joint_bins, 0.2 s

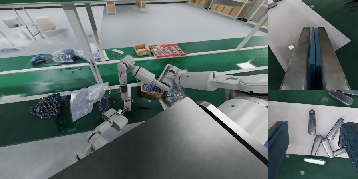R joints -39 90 53 -66 30 108 -30, 460 -173 47, 0 0 -100, 91 -41 0, 44. L joints -89 -105 152 -82 4 33 5, 378 -139 15, 38 -80 -47, -91 -42 -1, 0. Torso joints 196. Base. Head -28 52. Camera 54 -29 689, 55 -31 -78, -49 -87 0

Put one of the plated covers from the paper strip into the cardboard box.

128 129 127 130 127 126 126 51 128 128 128 128 128 128 128 0 128 128 128 128 128 128
